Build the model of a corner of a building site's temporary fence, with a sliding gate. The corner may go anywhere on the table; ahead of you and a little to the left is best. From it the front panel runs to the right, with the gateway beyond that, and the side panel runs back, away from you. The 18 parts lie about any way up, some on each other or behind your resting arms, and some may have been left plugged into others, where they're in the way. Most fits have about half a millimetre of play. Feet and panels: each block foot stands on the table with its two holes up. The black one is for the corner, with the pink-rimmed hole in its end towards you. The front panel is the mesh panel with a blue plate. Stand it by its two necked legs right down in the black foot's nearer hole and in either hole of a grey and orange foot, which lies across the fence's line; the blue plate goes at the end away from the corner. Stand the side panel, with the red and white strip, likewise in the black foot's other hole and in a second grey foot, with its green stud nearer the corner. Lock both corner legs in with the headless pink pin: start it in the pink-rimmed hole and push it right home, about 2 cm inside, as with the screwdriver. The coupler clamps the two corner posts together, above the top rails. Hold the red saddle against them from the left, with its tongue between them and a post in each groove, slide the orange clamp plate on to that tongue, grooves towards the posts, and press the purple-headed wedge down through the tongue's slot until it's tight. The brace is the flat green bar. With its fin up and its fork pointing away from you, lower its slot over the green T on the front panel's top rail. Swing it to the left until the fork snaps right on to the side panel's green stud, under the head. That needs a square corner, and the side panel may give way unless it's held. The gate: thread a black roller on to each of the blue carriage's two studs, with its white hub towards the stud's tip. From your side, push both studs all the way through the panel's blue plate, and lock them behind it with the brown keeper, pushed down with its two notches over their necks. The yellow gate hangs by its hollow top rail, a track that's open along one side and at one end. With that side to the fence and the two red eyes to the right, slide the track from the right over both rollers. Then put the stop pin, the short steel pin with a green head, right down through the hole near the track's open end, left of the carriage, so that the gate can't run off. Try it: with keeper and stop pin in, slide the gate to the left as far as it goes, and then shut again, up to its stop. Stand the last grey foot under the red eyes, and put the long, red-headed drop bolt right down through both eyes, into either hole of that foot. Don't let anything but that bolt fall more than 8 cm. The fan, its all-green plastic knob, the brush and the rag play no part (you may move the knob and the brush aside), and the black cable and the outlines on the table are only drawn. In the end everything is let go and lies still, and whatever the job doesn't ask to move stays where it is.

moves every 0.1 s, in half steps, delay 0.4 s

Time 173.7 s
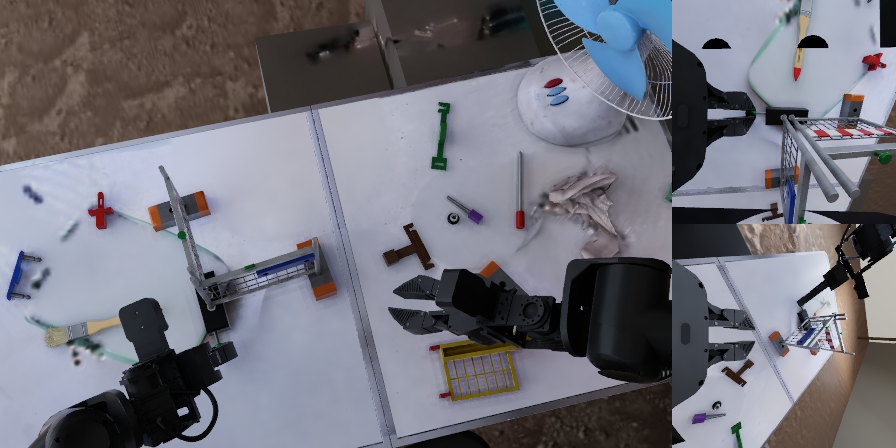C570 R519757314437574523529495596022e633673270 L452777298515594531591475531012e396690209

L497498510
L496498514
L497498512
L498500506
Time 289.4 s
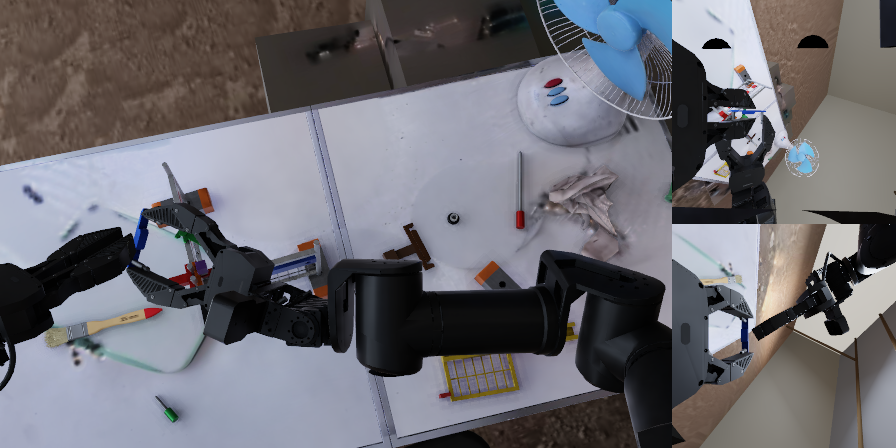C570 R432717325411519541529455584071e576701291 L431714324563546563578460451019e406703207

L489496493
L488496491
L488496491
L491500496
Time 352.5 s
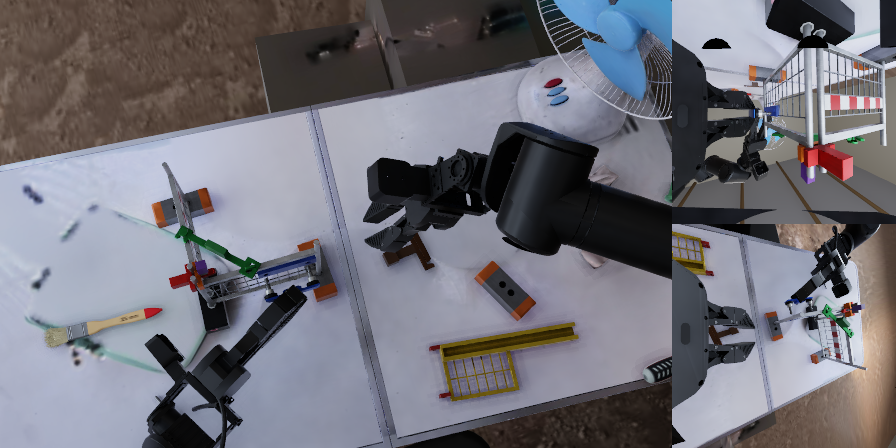C570 R510754341453588499494498600028e609678295 L484752316568497573501400496014e442722192

L500502508495500497500
L496500509
L496500509e481496509
L496500509e479496509
L498504508498502501500
L497502510
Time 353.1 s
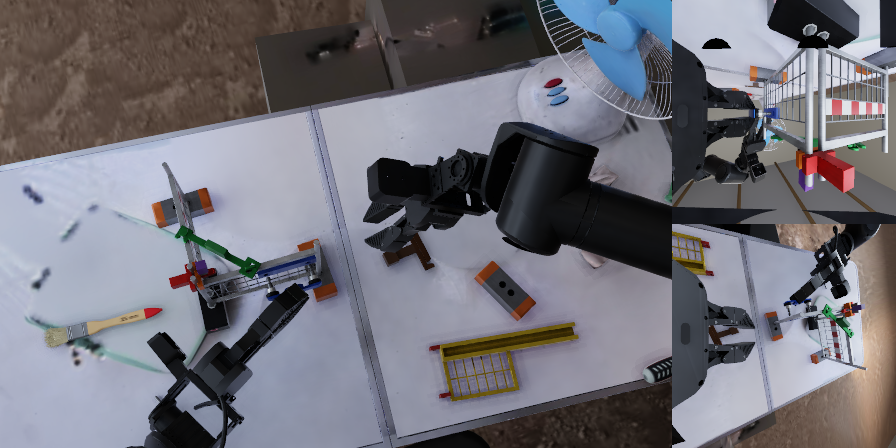C570 R510754341453588499494498600028e609678295 L484752317568499573499400499014e442722193

L496500509
L497500510498500499500
L498500506
hold
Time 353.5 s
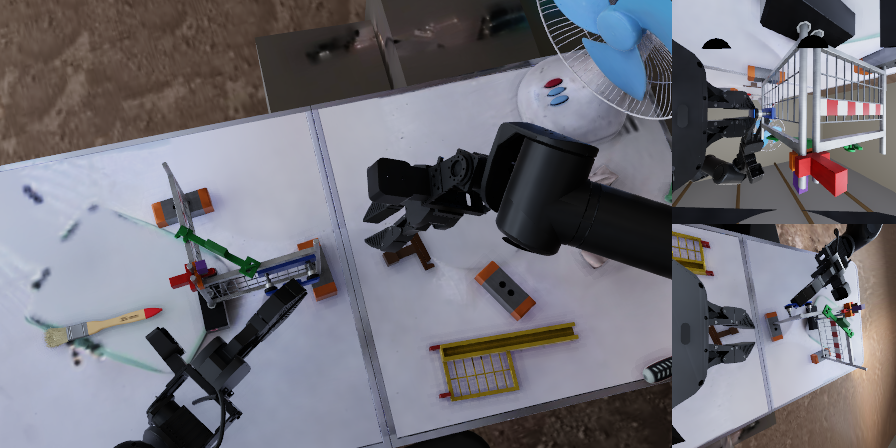C570 R510754341453588499494498600028e609678295 L484752319568499573499400500014e439722195

hold
hold
L498500508
L497500512500496500500
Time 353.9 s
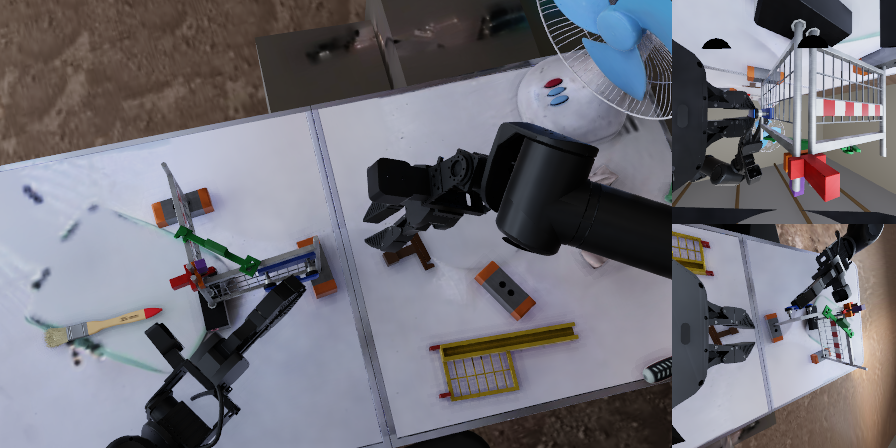C570 R510754341453588499494498600028e609678295 L484752320569500573499400501014e439722196

L497500510
L496500509
L495500511502498501500
L495500511
L496498509e485496502
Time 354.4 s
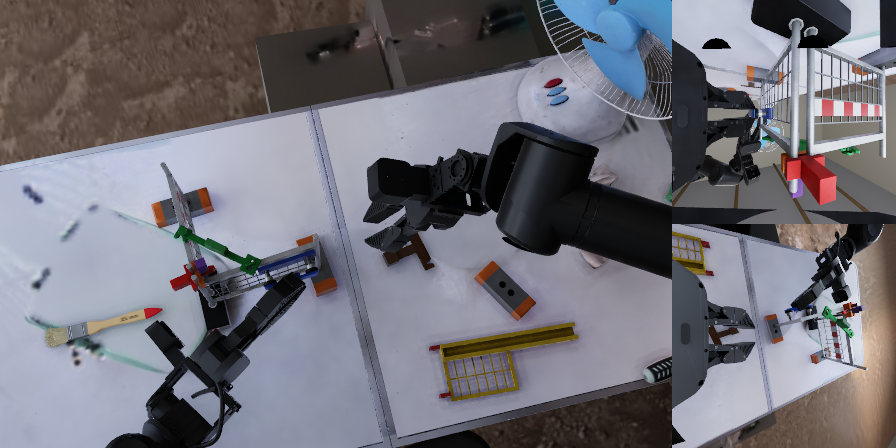C570 R510754340453588499494498600028e609678295 L483752321568500573499400501014e439722197

L494498509e482496504
L496500507
L497500505
L495500505
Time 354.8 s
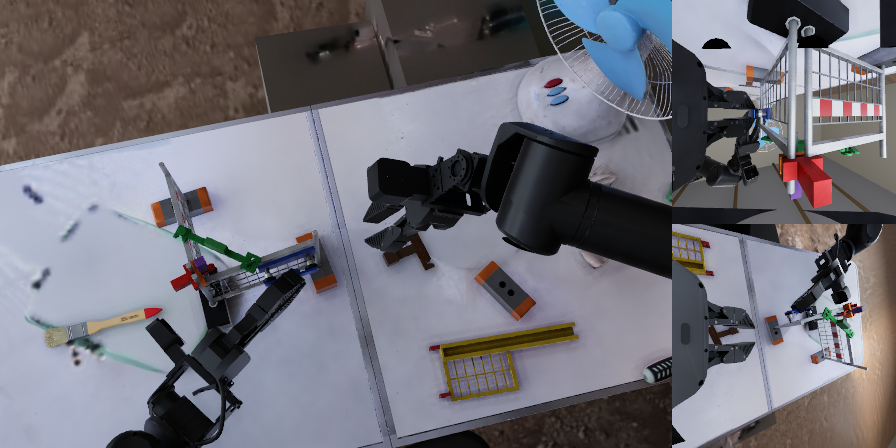C570 R510754340453588499494498600028e609678295 L483752323567499574498400500014e440722198

L495500505
L495500505
L495500503
L495500503
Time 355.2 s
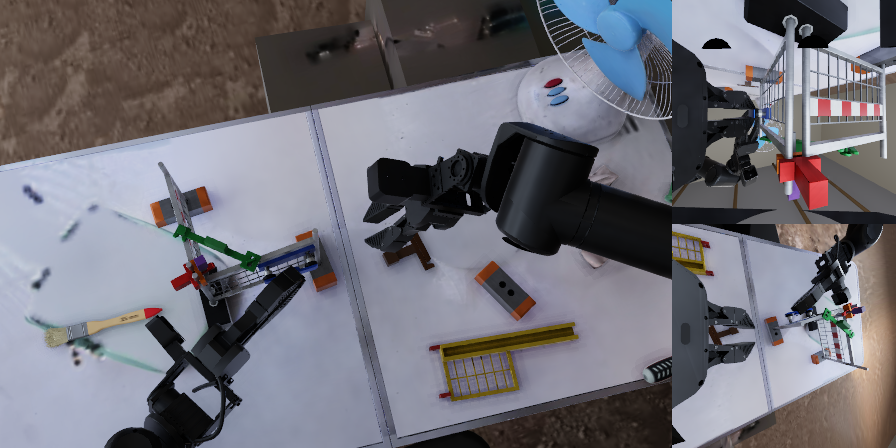C570 R510754340453588499494498600028e609678295 L483752323568499574499400500014e438722199

L495500503
L495500503
L495500503
L496500501
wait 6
L499500502500496500500
L499500502500492500500
L504502499500492500500
L507500498500494500500
L507500498500494500500
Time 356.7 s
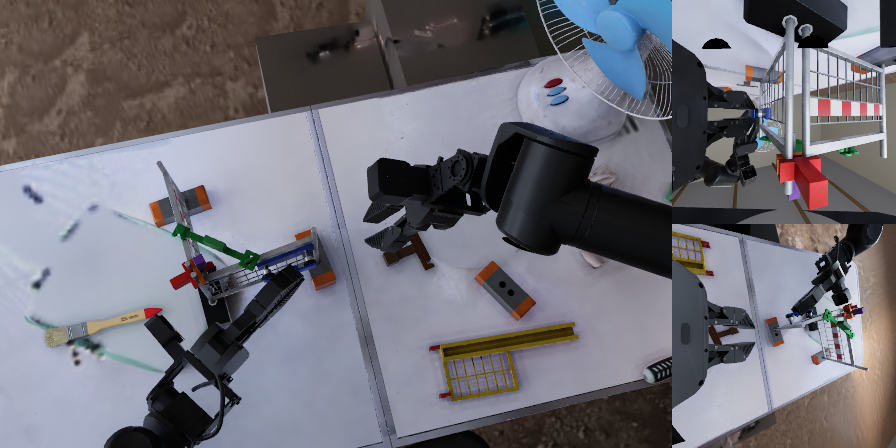C570 R510754340453588499494498600028e609678295 L483752324567499574499400500014e438722199

L509500498500494500500e499498487
L508502500e491498496
L509502498
L506500500
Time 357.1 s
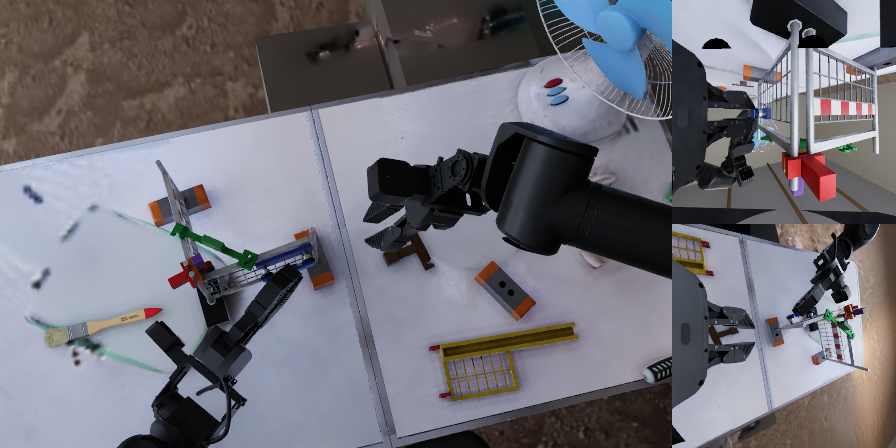C570 R510754340453588499494498600028e609678295 L482752324562499578499400500014e440722196

L506500502
L506500502
L506500502
L505500503
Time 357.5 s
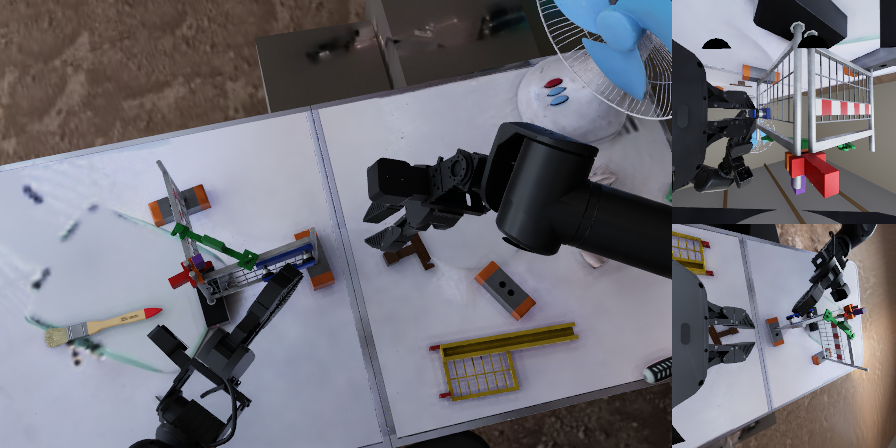C570 R510754340453588499494498600028e609678295 L482752325560499580499400499014e440722195

L505500505e487496511
L505500505e485496510
L505502505
L505500503
